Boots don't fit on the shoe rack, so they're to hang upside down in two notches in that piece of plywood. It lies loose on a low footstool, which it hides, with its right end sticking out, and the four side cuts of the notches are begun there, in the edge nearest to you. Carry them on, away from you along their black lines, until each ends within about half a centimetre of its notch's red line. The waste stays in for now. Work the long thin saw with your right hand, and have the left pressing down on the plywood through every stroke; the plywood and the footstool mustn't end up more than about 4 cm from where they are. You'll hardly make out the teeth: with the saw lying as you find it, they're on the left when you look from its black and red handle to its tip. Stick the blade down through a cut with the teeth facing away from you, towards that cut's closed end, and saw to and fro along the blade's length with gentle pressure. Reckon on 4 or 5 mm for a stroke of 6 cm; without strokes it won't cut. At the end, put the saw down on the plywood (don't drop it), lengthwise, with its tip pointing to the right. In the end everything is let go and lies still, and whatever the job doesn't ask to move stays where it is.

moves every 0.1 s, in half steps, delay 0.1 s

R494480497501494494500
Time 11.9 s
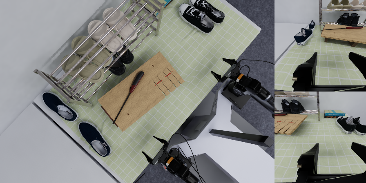C581 R618808339434545560566497575101 L514807224427539555560500580100

R486458496502490488500
R470422496505478480494
R454396496508470473494
R436388498508464471492
R427392501510462467495
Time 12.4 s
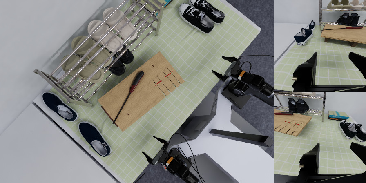C581 R611792338432552551554488583093 L514807224427539555560500580100

R417404505510460467493
R410414509510458469495
R411432505507460475494
R417446503505464480500
R423458504504468482500
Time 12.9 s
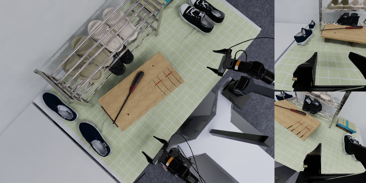C581 R594774340431563537526474593083 L514807224427539555560500580100

R421466502504468482495
R417470501506468485495
R415474499504468484500
R414480497504468486500
R412486495504468486500
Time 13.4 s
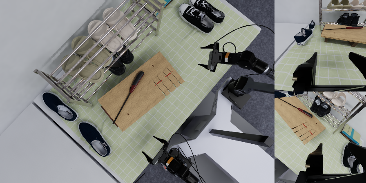C581 R577769341433570524502469595079 L514807224427539555560500580100

R412490493504468488500
R412492491505468491492
R411498489505466491492
R411502489505466491500
R411508485503466490500
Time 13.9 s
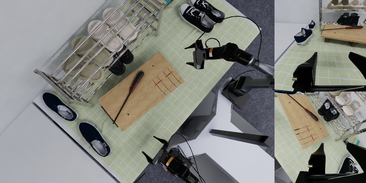C581 R558768341435575512479467592071 L514807224427539555560500580100

R413514483503466490500
R414516481503466492500
R416522477503464492500
R418526475503464494500
R419530471503464494500
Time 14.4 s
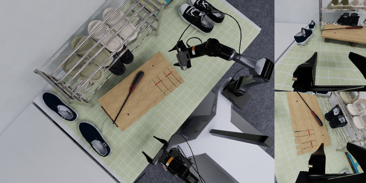C581 R540772338438578500457466584071 L514807224427539555560500580100

R421534470503466494500
R424538466502466496500
R428540467502464496500
R432544463502464498500
R434546461502464498500
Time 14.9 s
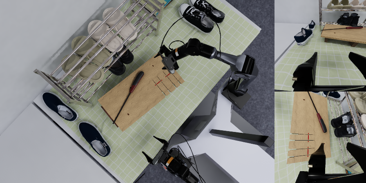C581 R525781333442581488438466571071 L514807224427539555560500580100

R441544460502466498500
R458530468500476498500
R469526472500480500500
R475524475500482500500
R475522475500482502500
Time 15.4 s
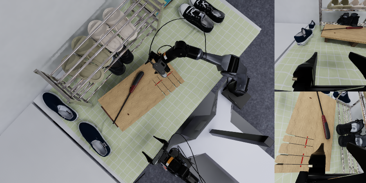C581 R515789328446581480427466559071 L514807224427539555560500580100

R479522475500482500500
R483516478498486500500
R486512480498488500500
R488510482498490500500
R490510483498490500500
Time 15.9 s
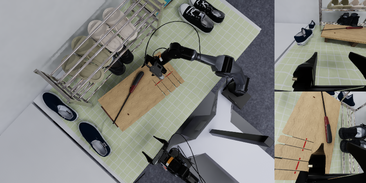C581 R512793326448582476422466553071 L514807224427539555560500580100

R490510483500490500500
R490508483500490500500
R494504485498492502500
R497502490498494500500
R499498492
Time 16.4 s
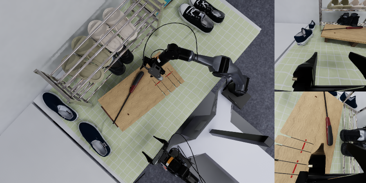C581 R510795324448582474420465550071 L514807224427539555560500580100

R499500492
R501498494
R501498494
R501498494
R499500496
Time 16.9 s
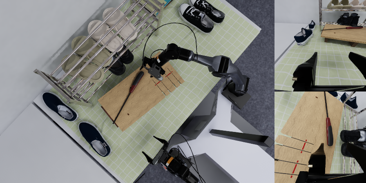C581 R510795324449582473420466549071 L514807224427539555560500580100

R499500496
hold
hold
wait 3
R491510495498500500492
R479522487498500498492
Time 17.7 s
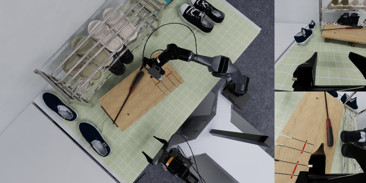C581 R510795323449581472420466549067 L514807224427539555560500580100

R468540482497500496488
R465550477495500493492
R470550482493502493493
R477546487495502493500
R481538492495502493500
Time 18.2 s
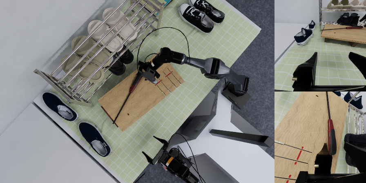C581 R503805319452582469418470548053 L514807224427539555560500580100

R483532492495502495500
R489530493497504496500
R491528493497504496500
R492516497498504498472
R494506499498504500472
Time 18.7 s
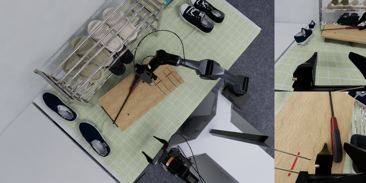C581 R501811317454583468417473549040 L514807224427539555560500580100

R498504502498502500485
R500504502498502498494
R500504502498502498494
R500504502498502500494
R508498497498506500504
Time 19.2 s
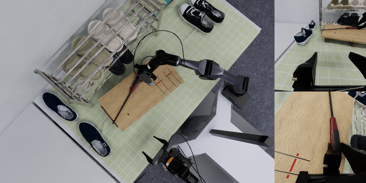C581 R501811317454583468417473549031 L514807224427539555560500580100

R517494492500510500500
R537492479500518500500
R551490466500524500500
R554490458502526500500
R547490460502524502500
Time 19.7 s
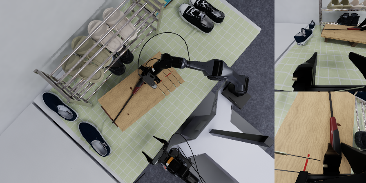C581 R509811312452583472423475559031 L514807224427539555560500580100

R538490469503522504500
R529488478503518506500
R520488484505514505500
R516488488505512505500
R513488492503510504500
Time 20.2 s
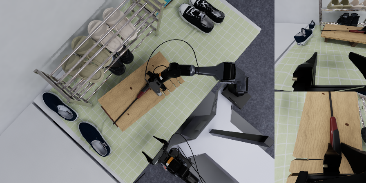C581 R516811306449583479431475568031 L514807224427539555560500580100

R508488497503506504500
R506488497503504504500
R506490497503504504500
R504488497505504505518
R500488500505502505518
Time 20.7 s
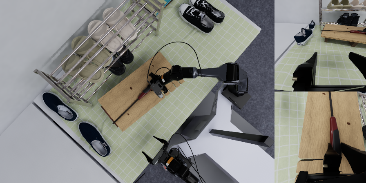C581 R518811304448583480434475571038 L514807224427539555560500580100

R498488502503500504510
R497490506
R497490506
R497490506
R497490506505502489500
R498494504506506470500
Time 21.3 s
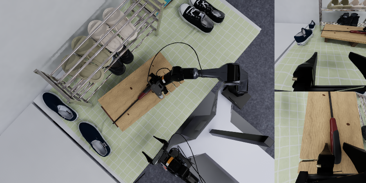C581 R517810304448583481434474571048 L514807224427539555560500580100

R498504502506508456505
R506518499507508448505
R510524499505506460500
R514520500503504476500
R510514501502502488500
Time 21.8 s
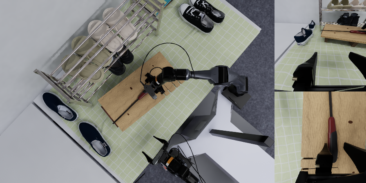C581 R516810304468594486433488573053 L514807224427539555560500580100

R504508501501500494500
R504508501
R504508501
R504508501
R502504500
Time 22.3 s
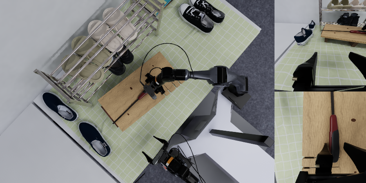C581 R517811304470594486432489573053 L514807224427539555560500580100

hold
hold
hold
R500504500500500500494
R500510500500500500494
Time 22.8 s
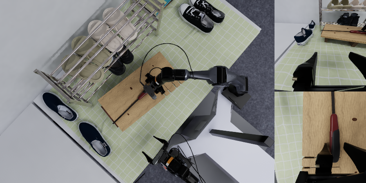C581 R517811304470595486432489573050 L514807224427539555560500580100

R500508500500500500460
R500508500500500500460
R498508500500500500469
R500508500500500500471
R500508500500500500471
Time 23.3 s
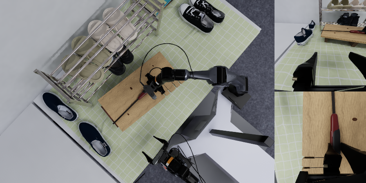C581 R517811304470595487432489573031 L514807224427539555560500580100

R500506500500500500471
R500506500
R500506500
R500506500
R500506500
R500506500
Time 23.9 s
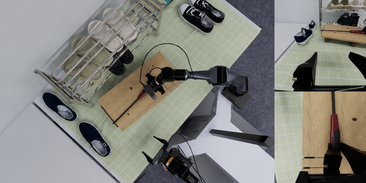C581 R517811304470594487433489573031 L514807224427539555560500580100

R500506500
R500506500
R500506500
R500504500
R500504500
R500504500
hold
R500504500
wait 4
R509500495496504498490
R518496488493510495490
R538486475483520490490
R559476461474530483490
R575466447467534478490
R580456440465536475490
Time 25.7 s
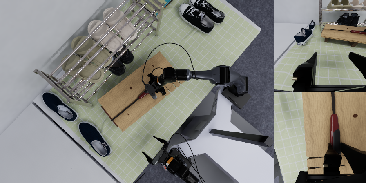C581 R522811302472594483444498583031 L514807224427539555560500580100

R579446437464534479490 L502494498492502497500
R574434439466534484490 L504490499487502492500
R570424444466536486490 L506478503476508485491
R563418446465536487490 L509468507466512480491
R559412445465536489490 L510462515465516475488
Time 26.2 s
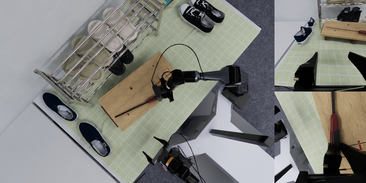C581 R537807291482593469469525592031 L515805223431551552563505578092

R559412445467536490490 L513464522465522475492
R559410445465536489490 L512466530469526476489
R557410447465536489490 L512466536471530474492
R557410447465536489490 L509466543475534475489
R557408449465534489490 L508466551479538473492
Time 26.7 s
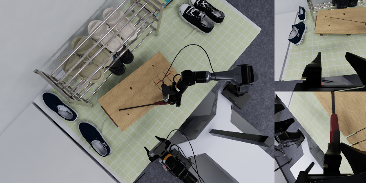C581 R548798282482588456499545589031 L517798229451573547577511564074

R555406449465534489490 L507466559483542474488
R555404451465534489490 L504468561487542474491
R554404453463534489490 L500470564491542477488
R554404456463532489490 L498472566495544477491
R554402458463532489490 L493474570499544478487
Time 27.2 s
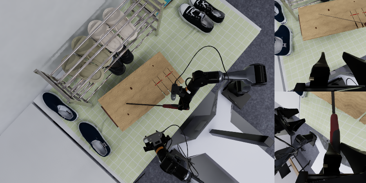C581 R559787274478580444527560575031 L518792241479584549593501537055

R553400460463532489490 L491474571503546478491
R553398462463532487490 L489476573507546481487
R553398464463532487490 L486478575510546481490
R553398466463532489490 L484484575514546482485
R554398469463532489490 L482486574518544482489
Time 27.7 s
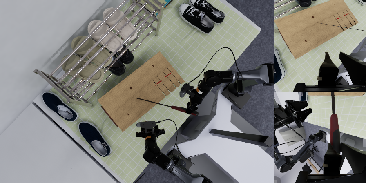C581 R567774268472570434552569551031 L514789256507584554599488506033

R552398472463532489490 L480490574522544485483
R549396476463532491490 L480492574524542485488
R549396478463532491490 L478498576528540485484
R551398482463532491490 L476502576532538486489
R550400488461532491490 L474512575536536486492
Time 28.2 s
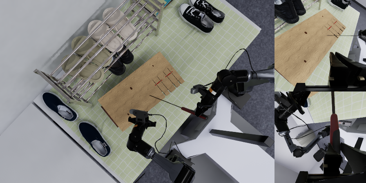C581 R576761264462559429570569521031 L509790271531574560595479476002

R549404492461532491490 L476520576541528491500
R537424493472522496490 L485512553529518494500
R525442493483510504490 L494500528519510496500
R517456494491502507490 L499490510508504497500
R515462496495498509490 L501488506506502497500
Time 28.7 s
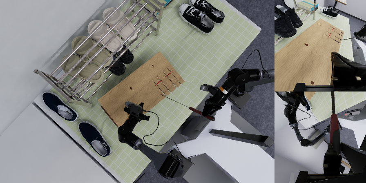C581 R580754263455552427576565500031 L506794280540562567591481462000

R515462496495498509490 L501490504
R515462496495498509490 L501490504
R513466496495498509490 L500494502
R510474497497498508490 L500496500
R506484499
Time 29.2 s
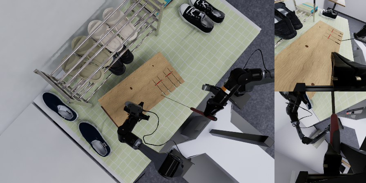C581 R581750263454549426574567498031 L506793281541561568591481462000

R504492499 L504498499
L504498499
L504498499
L504498499
L504498499
L504498499
L504498499
L504500499
R508494503494506497490 L511514507
R516486504489512495490 L516530518501504496500
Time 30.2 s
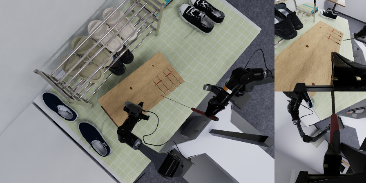C581 R582748263453548426573568498031 L506793281541560568591481462000

R525480509479520489490 L522550529499506496500
R528480514474528485490 L527566538
R525484521470532482490 L525570538498502500500
R519490529470536482490 L516572536
R514498536472538482490 L501564526497494508500
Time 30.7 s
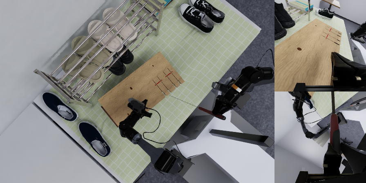C581 R590743265445541427576561478031 L513802286550557565586476456000

R509502539472538482490 L492558517497492510500
R502512545474538483490 L487548510497492510500
R498518544478536485490 L487542506497492508500
R493520535483530488490 L487534506497494508500
R490518531487524490490 L487530504497494508500
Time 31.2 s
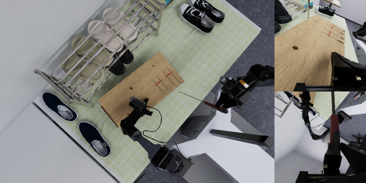C581 R593744272434536434573549453031 L514809288550557565586476456000

R488518529489522493490 L487526504497492510500
R488520529493520493490 L487526504497492510500
R489518525493518493490 L487526504495492507500
R489516523493516495490 L487524504495492507500
R489518525493516495490 L487524504495492507500
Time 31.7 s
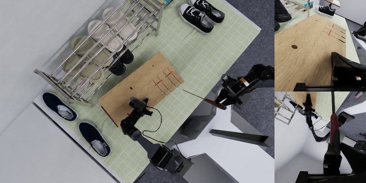C581 R592746276429536439570545444031 L514810288550557566586476456000

R489518525493516493490 L487524504495494507500
R490512517495512495490 L487522504495494507500
R491510511495508495490 L487520504497494510500
R491508509496506498490 L487518504497494510500
R491508507496506498490 L487518504497494510500
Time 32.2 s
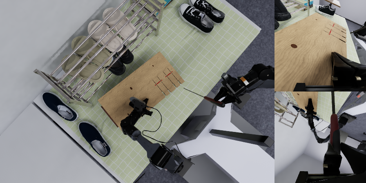C581 R592748278426536442568543440031 L514811288549557566587476456000

R493508507496506498490 L489516505497494508500
R493508505496506498490 L494510503498496504500
R493506505 L496506501
R496502503 L496506499
L496506499
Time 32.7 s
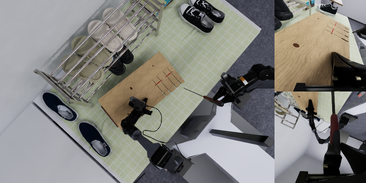C581 R591748279425535444566541438031 L513812288547559566588478457000

L498506500
L498504500
L498504500
L498504498
L500504498
L498504500
L500504500
L498504498
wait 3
R491526511502498502490 L500506500
R483552524505498505490 L500510500
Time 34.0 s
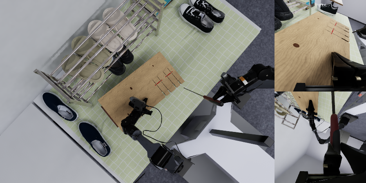C581 R591749280425535444566542437031 L513812288546559566588478458000

R485548520505496507490 L500510500
R486536516503494506490 L500514500
R482526518501494504490 L500518498
R472538527503494504490 L500518498
R467548534503494504490 L500518498
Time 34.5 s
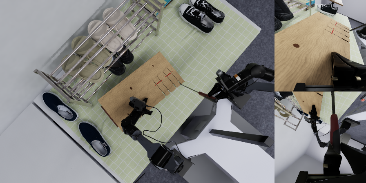C581 R587758286423534446564546439031 L513812289546558567588479458000

R466558542503496504490 L500518498
R466560542503496504490 L498518498
R473552535501494504490 L498518498
R493502507501494504490 L500518498
R510456483499494504490 L500518498
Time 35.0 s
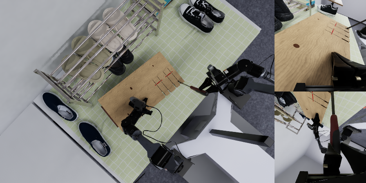C581 R580770294423536448563549440031 L513812289546558567588479457000

R513450477498494504490 L498518498
R522438471499494504490 L498518498
R527430461502494502490 L500518498
R525438465500494502490 L498518498
R505484493 L498518498
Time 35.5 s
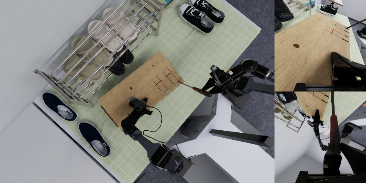C581 R583759290423535447563548439031 L513812289546558567588479457000

R486530516502494502490 L498518498
R481542520501494504490 L498518498
R477554525501496504490 L500518498
R474558529 L498518498
R477546523 L498518498
